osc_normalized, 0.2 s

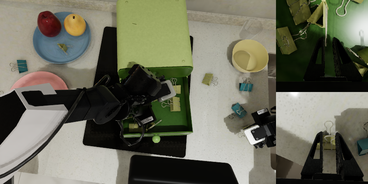R 283 -300 25, -14 32 -94, 91 42 1, 17. L 330 25 107, 29 -34 -90, -87 -47 -10, 12. Camera 170 40 760, 28 2 -96, 9 -100 0

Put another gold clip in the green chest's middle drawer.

[-0.009, 0.008, 0.128, 0.002, 0.011, 0.003, 1.00, -0.016, 0.040, 0.147, -0.013, 0.012, 0.058, 0.67]
